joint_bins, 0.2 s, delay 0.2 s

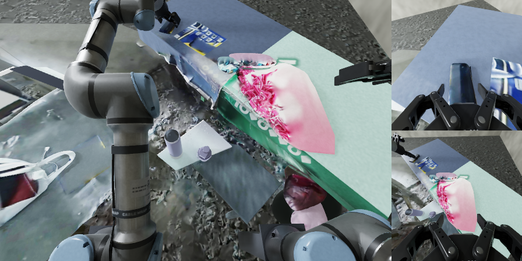R joints -71 -52 -112 -77 81 16, 370 -363 593, 50 1 -87, 1 -100 -1, 87. L joints -89 -152 -29 -60 77 23, 985 131 342, 47 -22 -86, -43 -90 0, 88. Camera 73 9 917, 46 -1 -89, -1 -100 0

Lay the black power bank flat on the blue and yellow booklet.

128 128 128 128 128 128 255 128 128 128 128 128 128 243
